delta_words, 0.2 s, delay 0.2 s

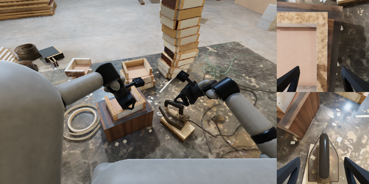R 201 507 454, -47 79 40, 64 -1 77, 66. L -50 514 418, 28 95 16, 48 0 -88, 63. Base. Camera 741, 0 72 69, 100 1 0

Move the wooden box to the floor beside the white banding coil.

R right 0 tipaway 0 close 1 L right 1 down 40 away 2 tipaway 0 close 3 B500500500
